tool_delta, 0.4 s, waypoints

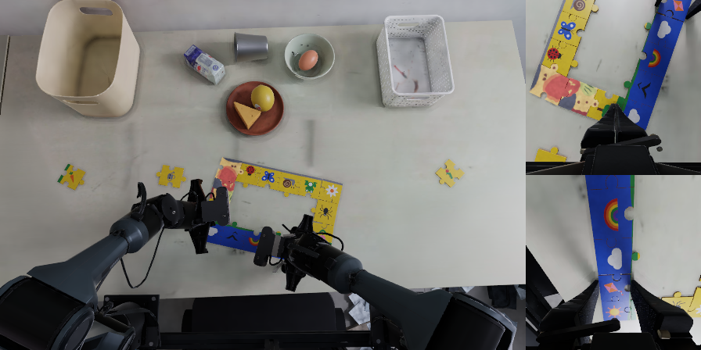R 80 821 -9, -1 100 0, 27 0 96, 50. L -113 820 72, 35 94 5, 11 1 -99, 0. Camera 834, 0 98 21, 100 0 0

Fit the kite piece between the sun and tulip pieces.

R500500500500500501508 L496503503498498501500
